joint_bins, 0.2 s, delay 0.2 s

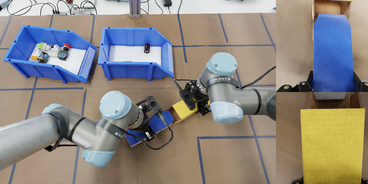R joints 89 -77 127 -140 -90 242, 450 -241 21, 0 1 -100, 89 46 0, 68. L joints -118 -107 -128 -23 74 32, 349 -47 37, 5 -36 -93, -88 -45 12, 63. Camera 152 2 771, 44 -1 -90, -2 -100 0

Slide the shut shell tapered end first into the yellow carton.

128 128 128 128 128 128 144 126 125 133 127 128 126 137
